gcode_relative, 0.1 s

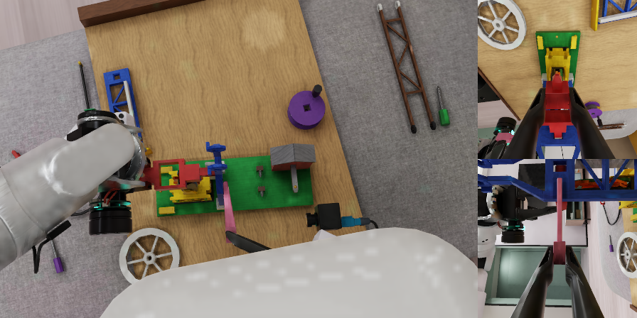R 192 17 154, 60 80 0, 0 0 -100, 9. L 289 107 160, -3 -20 -98, 99 -12 0, 20. Camera 163 17 781, 19 -4 -98, -20 -98 0

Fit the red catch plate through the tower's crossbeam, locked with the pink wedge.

T1 G91 G1 X0.0 Y0.0 Z0.0 A0.0 B0.0 C0.0 S0.0
T2 G91 G1 X-0.2 Y-1.3 Z0.2 A0.0 B0.0 C0.0 S0.0
